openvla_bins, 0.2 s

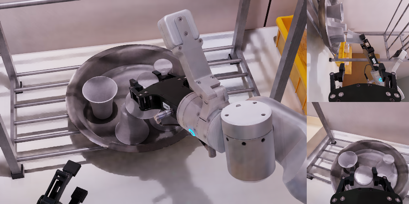R -9 -32 778, -48 -32 82, 86 -34 37, 35. L -112 117 677, 41 -71 57, -1 -63 -78, 68. Camera 782, 0 -63 -78

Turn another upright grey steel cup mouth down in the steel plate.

123 112 142 135 125 123 1 128 128 128 128 128 128 255
